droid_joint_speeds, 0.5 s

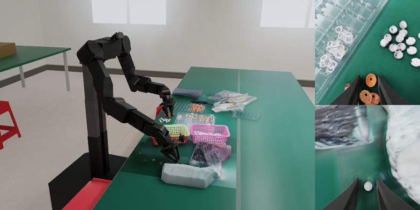R joints -41 21 2 -32 -13 17 41, 613 -403 13, 56 0 -83, -1 -100 0, 29. L joints 6 -25 -16 89 24 -35 -55, 388 174 13, 37 -41 -83, -76 -65 -2, 29. Camera 989 -1731 815, -32 88 -34, 94 34 0

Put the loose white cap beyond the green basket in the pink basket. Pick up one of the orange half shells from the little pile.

[0.03, 0.00, -0.01, -0.08, 0.00, -0.02, 0.04, 0.92, 0.01, 0.01, 0.00, 0.03, 0.02, 0.00, -0.04, 0.95]
